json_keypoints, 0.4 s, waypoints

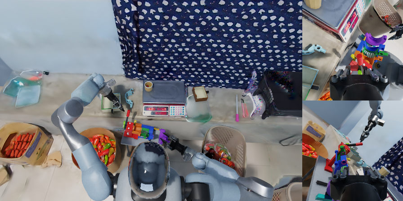R 364 -72 118, 58 80 -13, 65 -36 67, 43. L 529 216 190, -19 -47 -86, -83 -39 40, 32. Camera -88 -12 1334, 52 2 -85, 4 -100 0
{"right": {"points": [294.4, -168.7, 133.6, 343.7, -60.7, 97.4, 384.6, -83.7, 139.4]}, "left": {"points": [551.8, 272.9, 292.8, 507.4, 205.9, 199.9, 550.8, 226.3, 179.1]}}

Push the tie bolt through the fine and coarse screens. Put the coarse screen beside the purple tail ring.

{"right": {"points": [297.6, -207.9, 141.7, 355.1, -105.2, 101.9, 397.5, -134.1, 140.2]}, "left": {"points": [560.9, 264.7, 289.5, 513.9, 207.3, 191.8, 560.0, 222.0, 174.5]}}
